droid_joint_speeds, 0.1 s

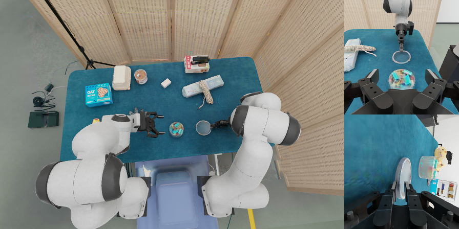R joints -5 34 -22 -131 61 100 54, 379 -258 28, -7 88 -47, -4 47 88, 15. L joints 13 -3 -12 -159 -82 113 109, 352 64 172, 7 -90 -42, -100 -8 0, 85. Camera 75 20 1170, 32 -1 -95, -2 -100 0

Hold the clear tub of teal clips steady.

[-0.02, 0.00, -0.02, 0.03, -0.03, -0.04, 0.01, 0.80, 0.00, 0.00, 0.00, 0.00, 0.00, 0.00, 0.00, 0.00]
